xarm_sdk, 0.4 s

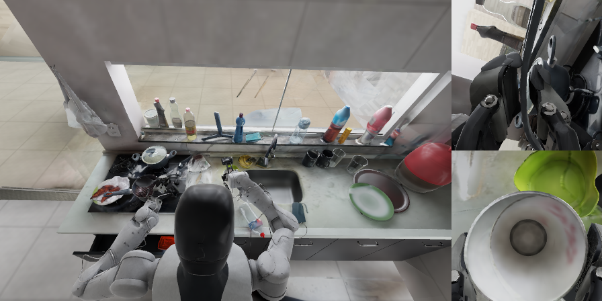R 574 -104 296, 65 17 -74, 25 -97 0, 94. L 497 264 386, 98 -22 5, -3 -38 -93, 6. Camera -114 -54 1291, 67 -2 -74, 0 -100 3
right.set_servo_cartesian([573.7, -103.6, 295.7, -179.9, -42.0, 14.4])
right.set_gripper_position(662)
left.set_servo_cartesian([497.4, 263.9, 386.3, -86.7, -22.1, -103.7])
left.set_gripper_position(44)

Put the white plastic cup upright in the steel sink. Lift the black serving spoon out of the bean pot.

right.set_servo_cartesian([573.7, -105.8, 296.2, -180.3, -42.1, 14.7])
right.set_gripper_position(378)
left.set_servo_cartesian([496.9, 254.5, 417.0, -85.7, -21.7, -104.5])
left.set_gripper_position(0)
